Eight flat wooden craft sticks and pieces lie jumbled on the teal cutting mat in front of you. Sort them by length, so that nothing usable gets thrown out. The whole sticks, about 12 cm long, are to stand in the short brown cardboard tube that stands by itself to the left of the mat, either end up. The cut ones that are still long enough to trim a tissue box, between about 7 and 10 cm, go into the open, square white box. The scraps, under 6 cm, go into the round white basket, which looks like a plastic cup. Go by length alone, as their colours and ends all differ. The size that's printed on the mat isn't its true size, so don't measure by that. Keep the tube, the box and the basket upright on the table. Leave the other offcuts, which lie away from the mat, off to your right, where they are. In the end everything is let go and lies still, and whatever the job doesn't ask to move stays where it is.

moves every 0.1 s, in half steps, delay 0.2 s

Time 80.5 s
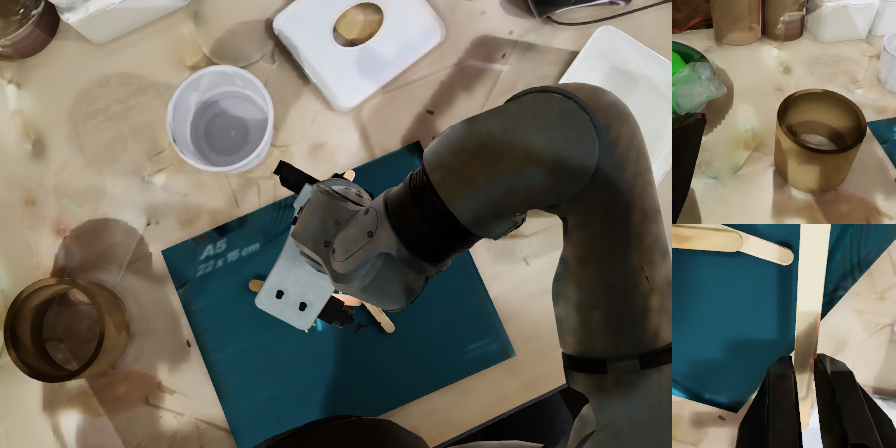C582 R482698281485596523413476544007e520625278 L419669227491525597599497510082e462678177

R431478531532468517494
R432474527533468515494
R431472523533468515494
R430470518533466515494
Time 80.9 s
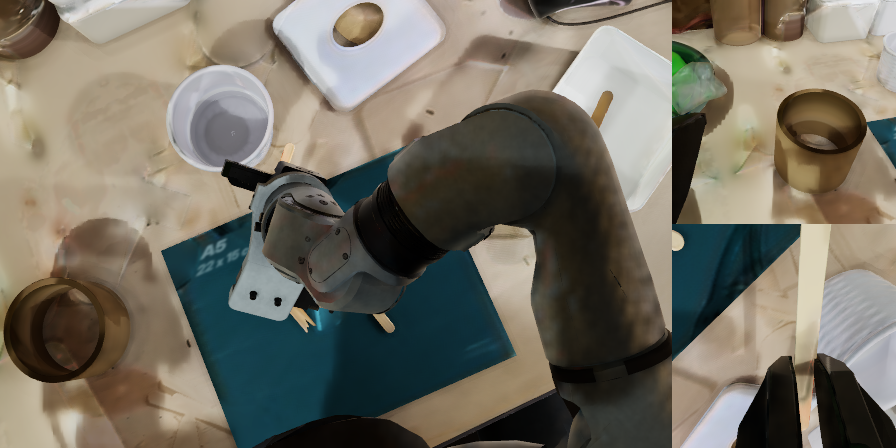C582 R469694286470588537410461519007e515624276 L419669227491525597599497510082e462678177

R430468516532466514494
R433466510532466514494
R435466506532466514494
R436468499532466511494
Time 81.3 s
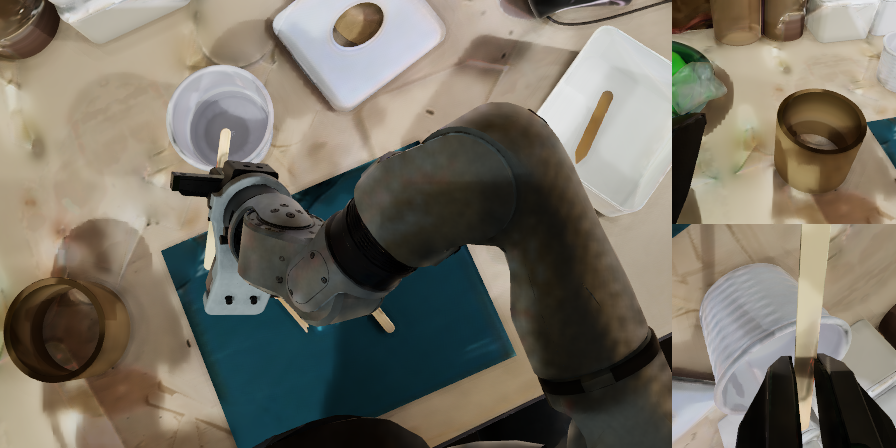C582 R459690287457579543412454496007e510623274 L419669227491525597599497510082e462678177

R436466496532466511494
R438466492532466511494
R440466491532466511494
R443466485532464511494
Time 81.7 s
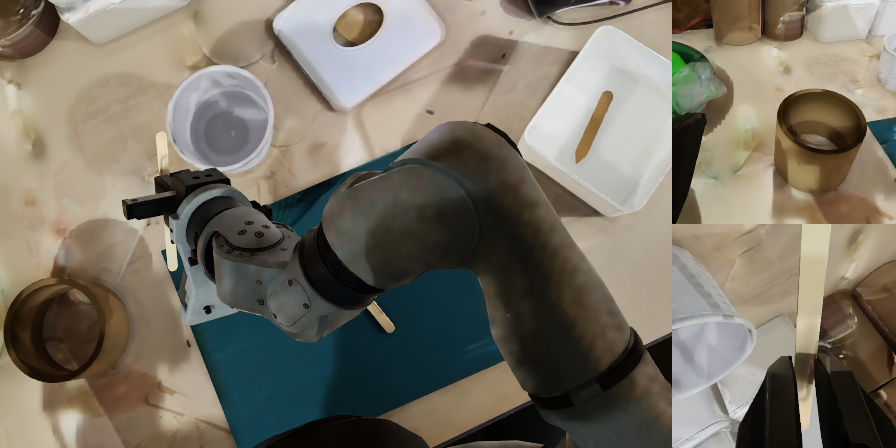C582 R449685285443568546418451471007e505622270 L419669227491525597599497510082e462678177

R444468481531464510494
R446468477531464510494
R447470472532464508494
R452472471532464508494
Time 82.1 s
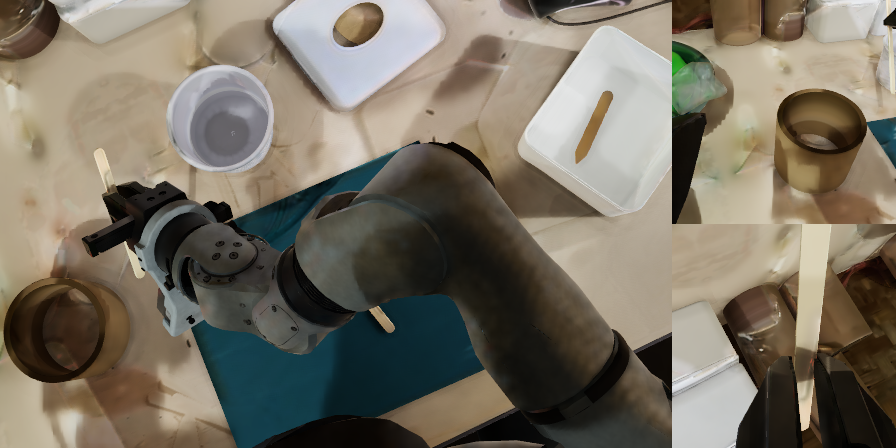C582 R439680281430558542430454446007e501621267 L419669227491525597599497510082e462678177

R453472470532464508494
R456474467531464507494
R459476464532464506494
R462480462532464506494
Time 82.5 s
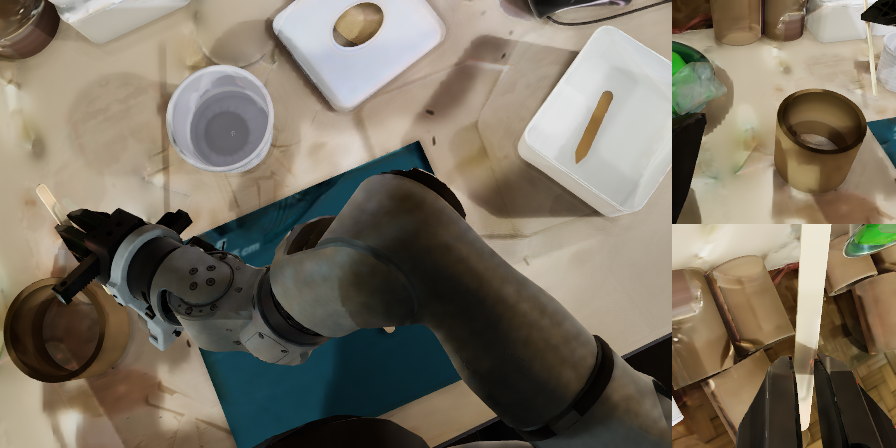C582 R430676273418547533448463423007e497621262 L419669227491525597599497510082e462678177

R465482459532464506494
R465490459532464506494
R465496459532464506493
R470524471528472507494
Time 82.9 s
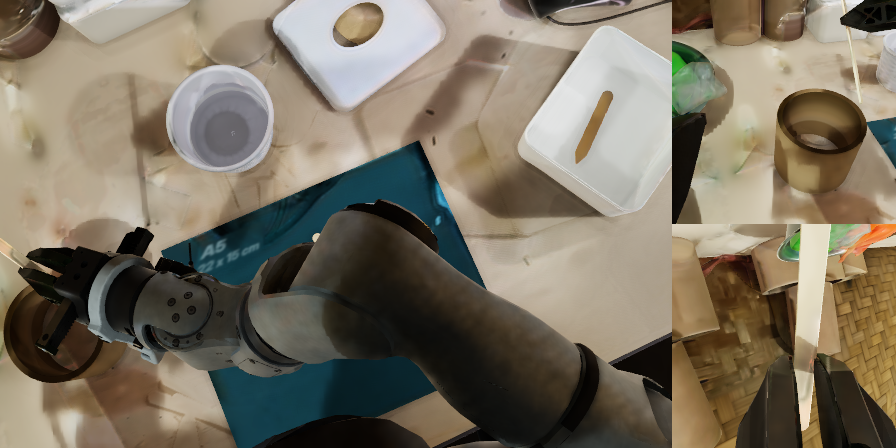C582 R425674265412542523465474410007e494623258 L419669227491525597599497510082e462678177

R477550481522478507494
R482552492517486506494
R486544508514492506494
R491550511510496505494e508568509
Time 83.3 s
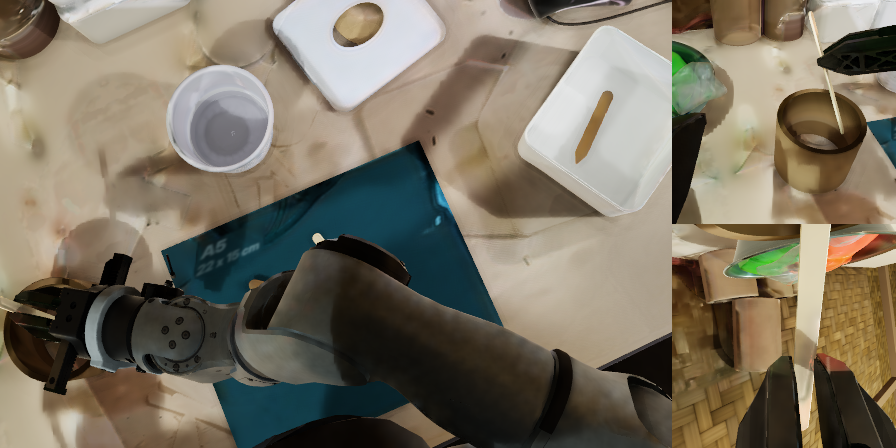C582 R421684258408538513479484404007e491632255 L419669227491525597599497510082e462678177

R495538513508498503494e514556515
R493518510511496503494
R493498507510498505514
R495496507506498503508
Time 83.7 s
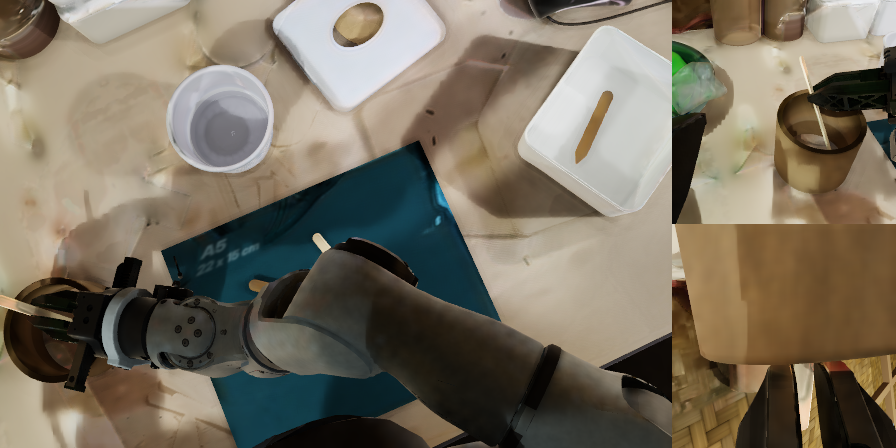C582 R421691258408537513480485403007e492640255 L419669227491525597599497510082e462678177

R498478504506498500505
R500462503
R500440500503498500506e509450524
R501428499500500500506e513442526
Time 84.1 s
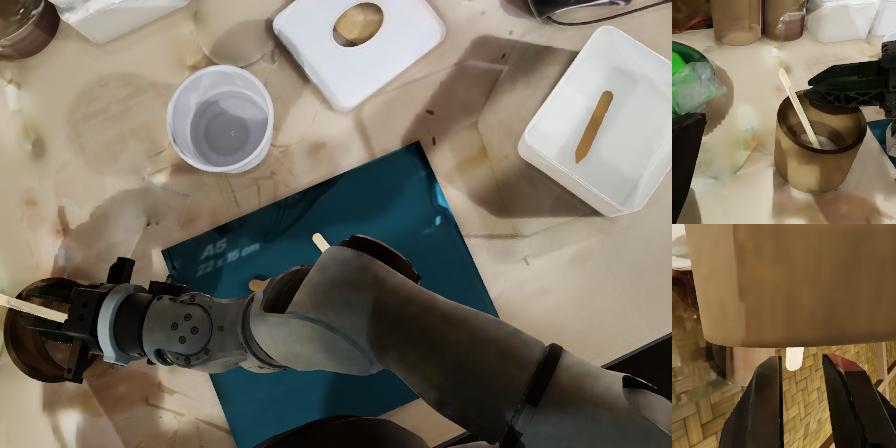C582 R420687259408536513481487403015e492637257 L419669227491525597599497510082e462678177

R499450493
R499480487
hold
hold
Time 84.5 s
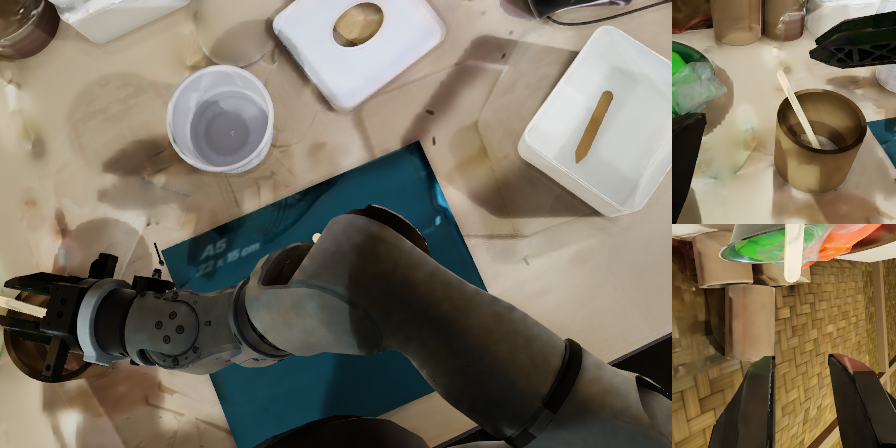C582 R420679259408536513481486403020e493630259 L419669227491525597599497510082e462678177

R498498504
R498498504
R498498504
R498498504
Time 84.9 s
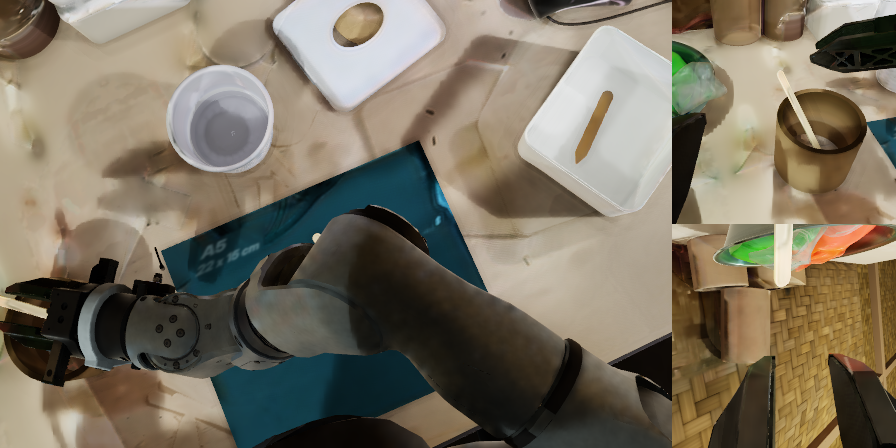C582 R420679258408536513481487403020e493630259 L419669227491525597599497510082e462678177

hold
hold
hold
hold
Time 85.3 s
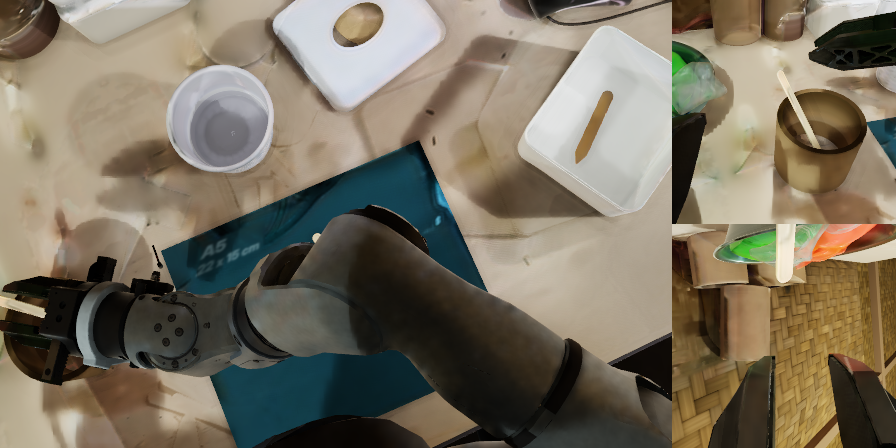C582 R420679260408537514481488403020e494630260 L419669227491525597599497510082e462678177

hold
R504506504500500497500e501500501
R515520516500504489500e505496506
R531540531498510474500e508492512
R555562545494516462500e513486518
R577578551491520449500e516482520
R601584551488522440500e520478522
R624588546487524433500e525474524
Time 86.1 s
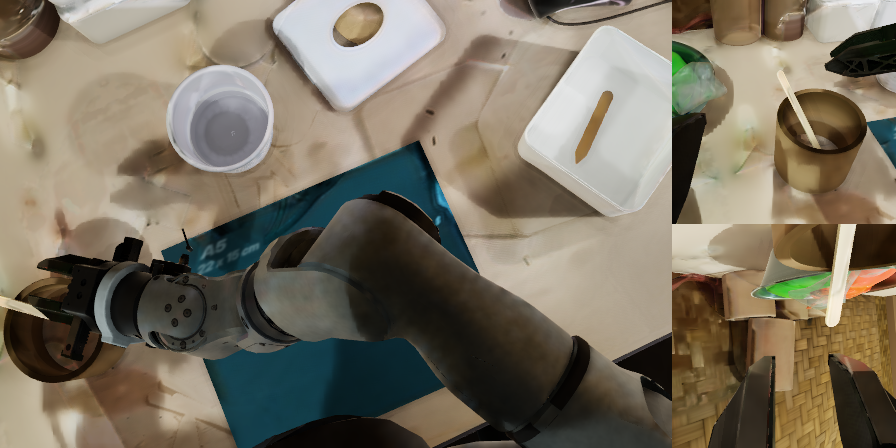C582 R428687266418553519472490405020e496628262 L419669227491525597599497510082e462678177

R644586533480524428500e527474524
R656576516476522427500e530474524
R664560498472522428500e532474522
R664544480470518432500e532474520
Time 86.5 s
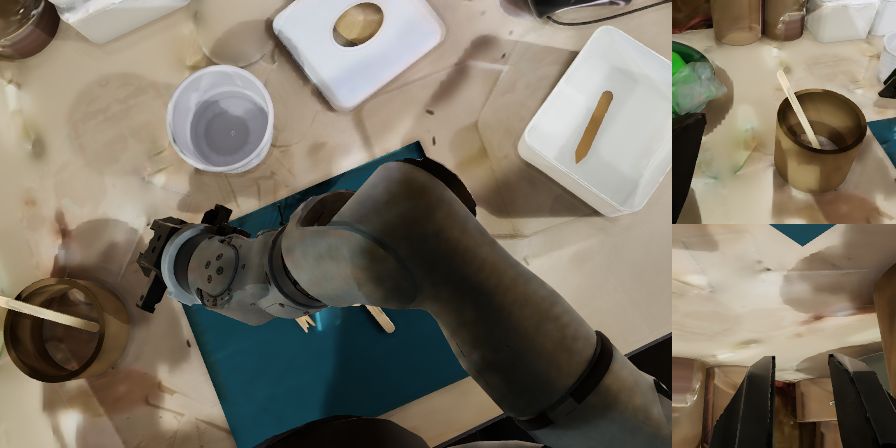C582 R454702275453586522453497412020e501623267 L419669227491525597599497510082e462678177

R657530467467516438500e529476517
R640516457468514445500e526480514
R619506455472510455500e524484511
R591498460476508465500e518486508
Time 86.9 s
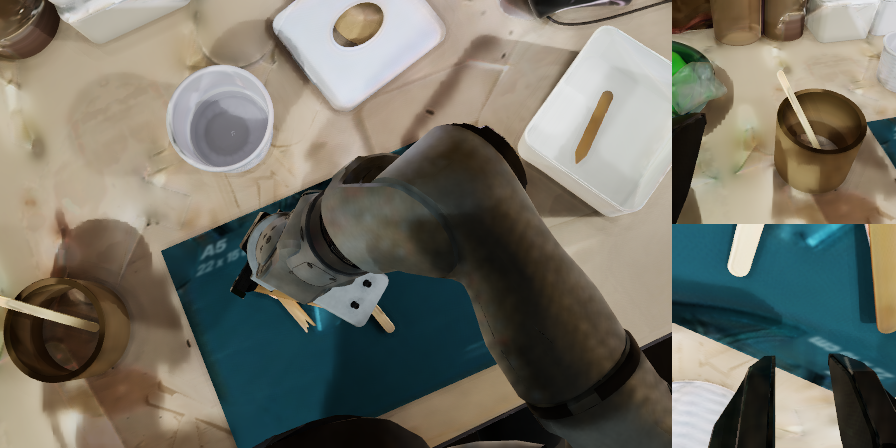C582 R477706272484598510445500417020e506620270 L419669227491525597599497510082e462678177

R561498468484504477500e511492503
R532498481491502487500e504496502
R515498489495502494500
R507498493
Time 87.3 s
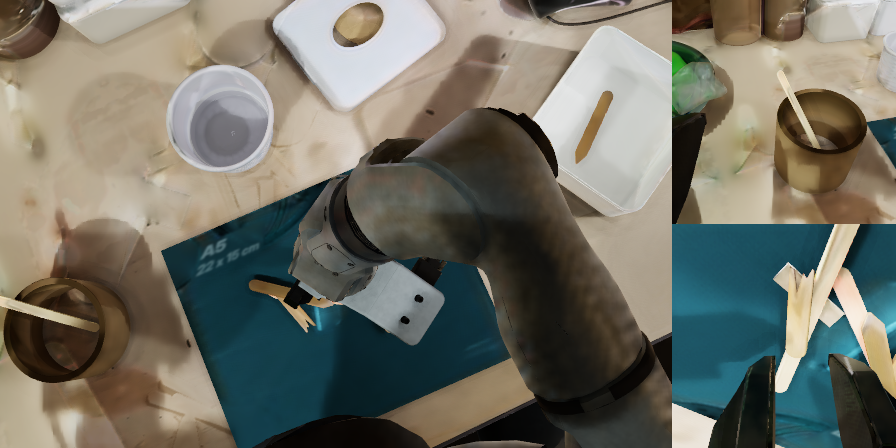C582 R488706267499600501442500418020e509618272 L419669227491525597599497510082e462678177

R504500496
R504500496
R504500496
R504500496
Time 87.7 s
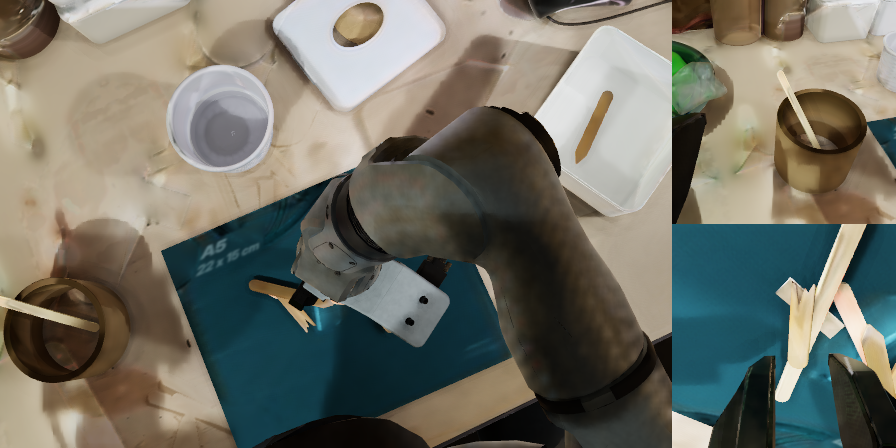C582 R489706267500600500442500419020e509618272 L419669227491525597599497510082e462678177

hold
hold
hold
R493506504501500499507
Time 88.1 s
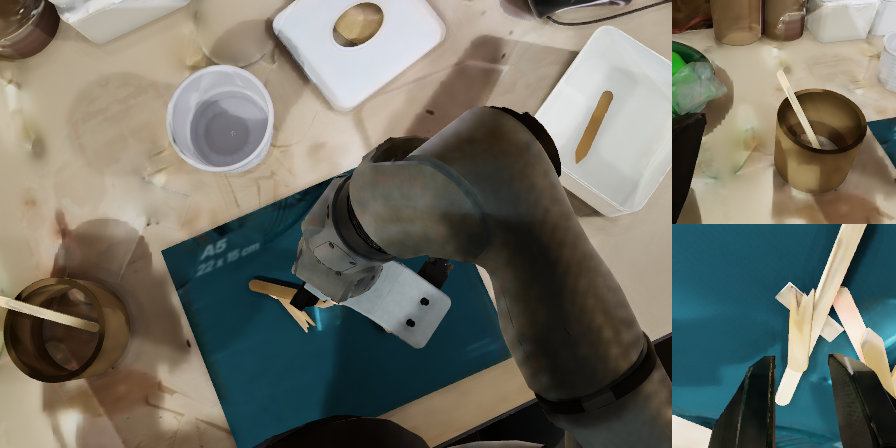C582 R489706267500600499441500419020e509619272 L419669227491525597599497510082e462678177

R484514509501500499507
R484524509
R493530504e504536513
R499528501e511534515
R494520503
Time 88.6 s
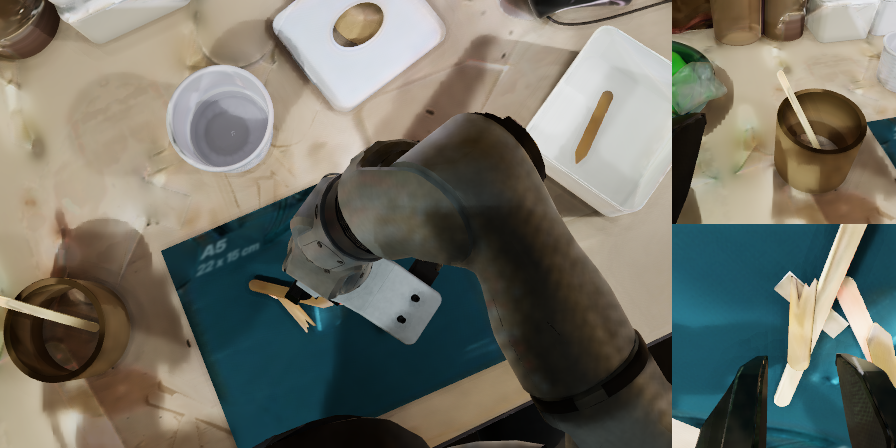C582 R488711267502600499440500420027e508622272 L419669227491525597599497510082e462678177

R490508504503498503473
R493504501503498503473
R494502500501498501486
R496502498501498501491
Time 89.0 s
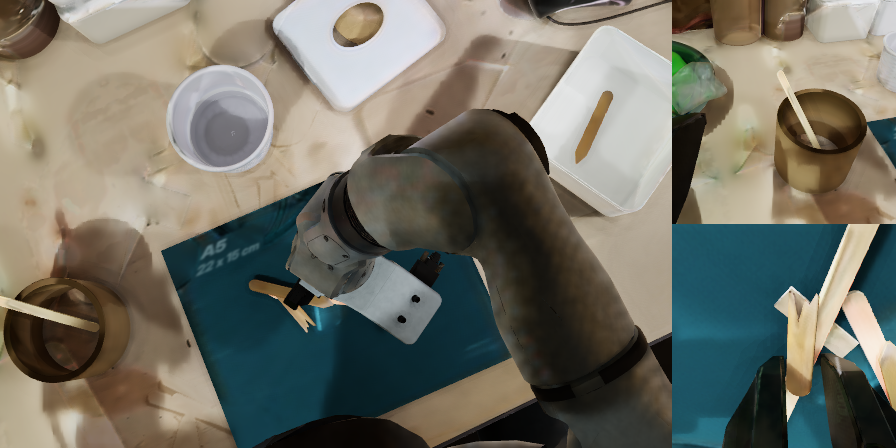C582 R488712268501600500440500420009e509625273 L419669227491525597599497510082e462678177

R497502497500498500491
R497502497500498500491
R497480497
R497458497
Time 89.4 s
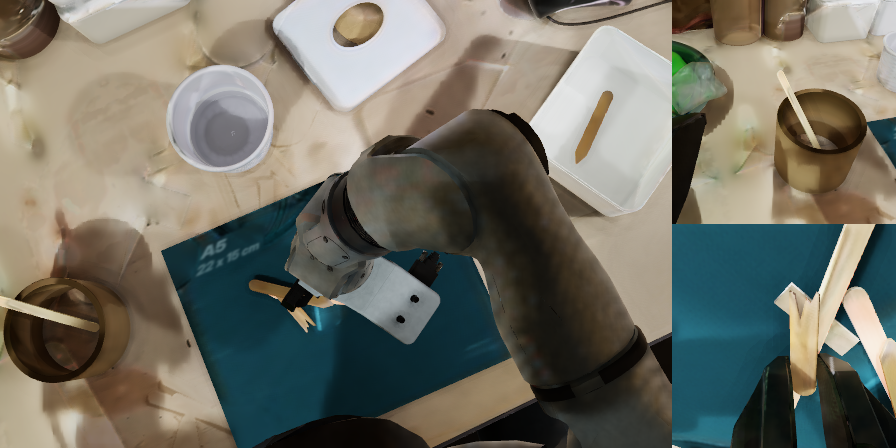C582 R488712268501600500440501420009e509624273 L419669227491525597599497510082e462678177

R499434496
R502424493e530446497
R503450492e524466500
R503478489
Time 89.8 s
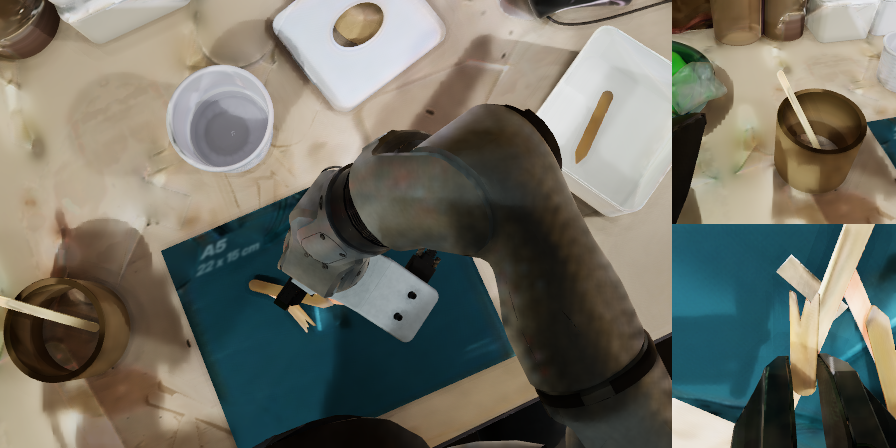C582 R487702269500600502441501419009e510619273 L419669227491525597599497510082e462678177

R502496493
R500496497
R499496499
R497496500
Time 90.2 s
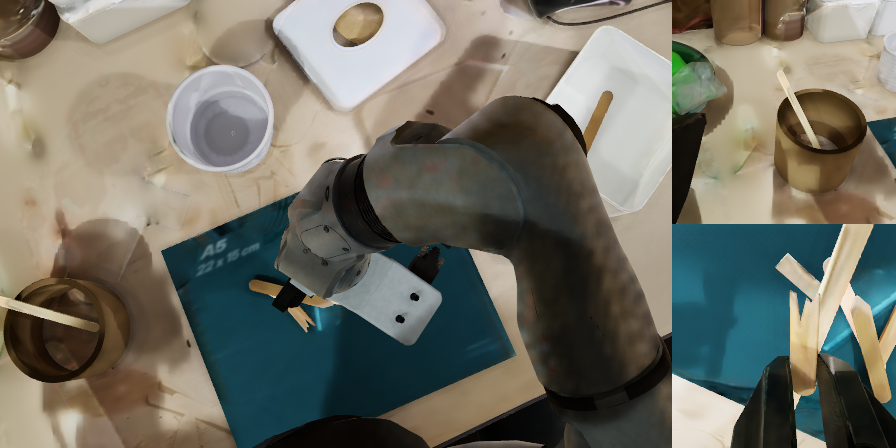C582 R487700268501600500441501419009e513616273 L419669227491525597599497510082e462678177

hold
hold
hold
hold
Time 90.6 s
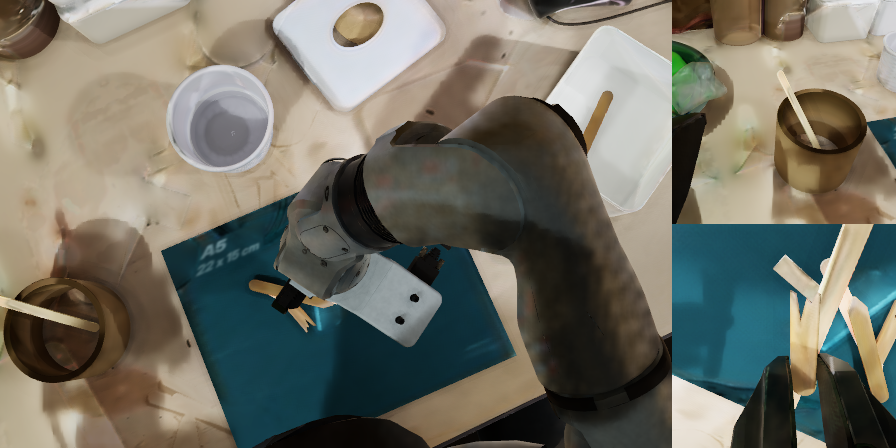C582 R487700267501600500441501419009e513616273 L419669227491525597599497510082e462678177

hold
R509508513
R517518525500500503491
R526530534
R527534532
R520528528
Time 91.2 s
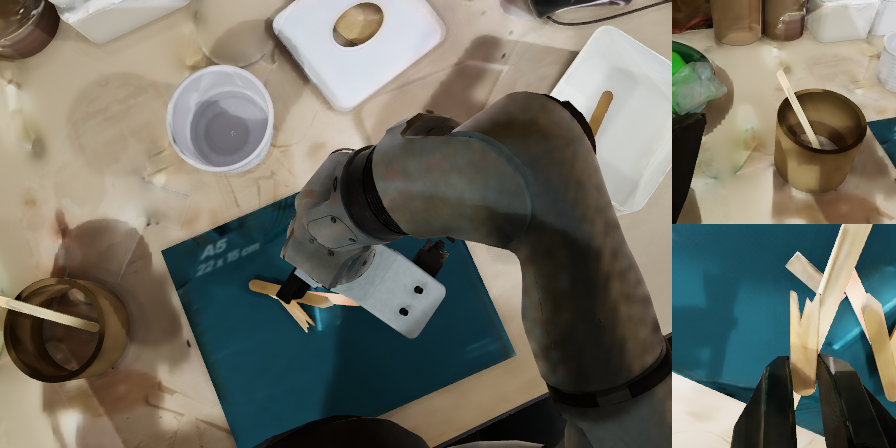C582 R489702270500600499440499420009e514617274 L419669227491525597599497510082e462678177

R512528519
R508528512e508528512
R505528506e508530512
R500520503
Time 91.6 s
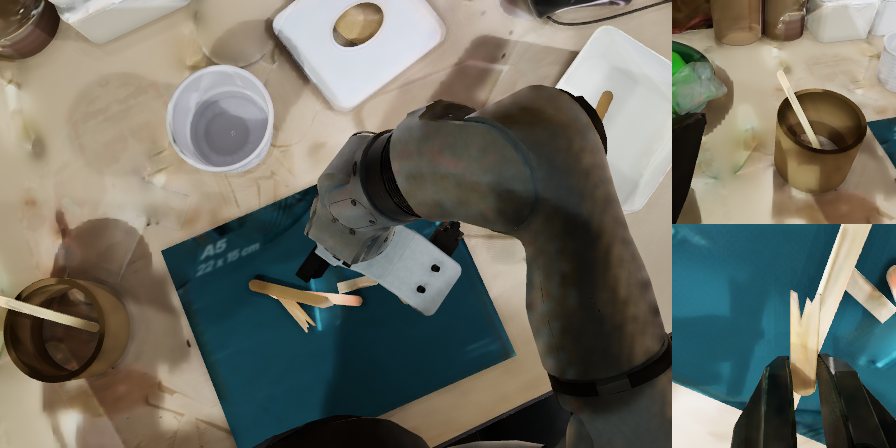C582 R492707274500600499440499420009e516621276 L419669227491525597599497510082e462678177

R498510504
R500512500
R501516499
R501516499
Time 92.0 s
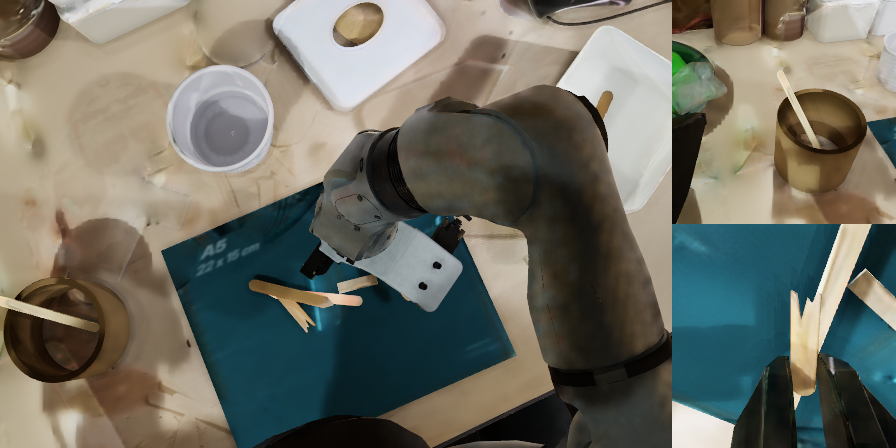C582 R492710274499600500440499420009e516625277 L419669227491525597599497510082e462678177

R500514500
R501514499
R503512500500498500514
R503508500500498500513e506510503
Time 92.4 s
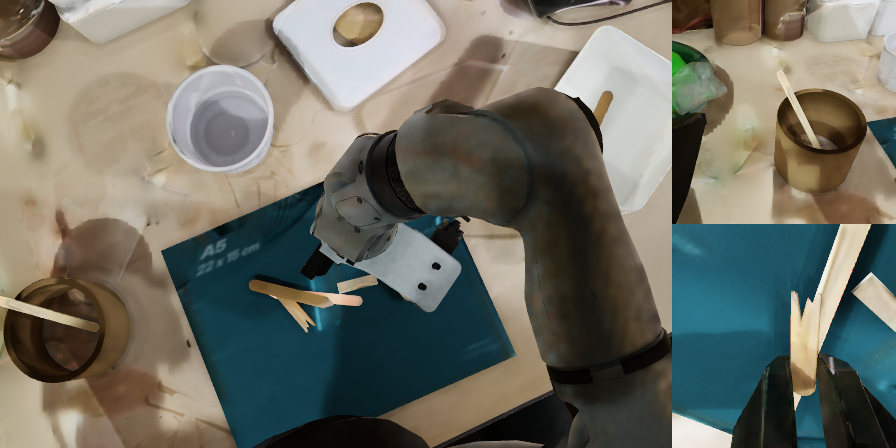C582 R491711274499600500440500420009e516626277 L419669227491525597599497510082e462678177

R504504499500498500510
hold
hold
hold
